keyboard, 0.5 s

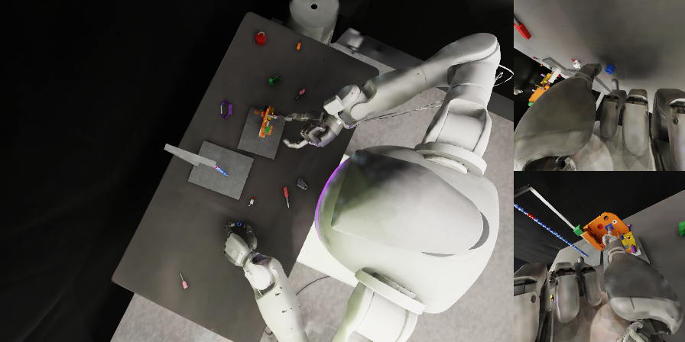R 102 893 221, -100 -4 9, 9 -9 99, 59, tips -60 -52 203, -58 -121 203, -29 -70 100, -9 -76 95, 8 -85 85. L -66 1066 -105, 1 86 50, -100 0 3, 32, tips -47 77 195, -45 117 195, -23 78 97, -4 79 90, 17 85 83. Camera 1089, 0 100 9, 100 0 0

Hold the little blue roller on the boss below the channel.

R> z2 L> f7 w3 x1
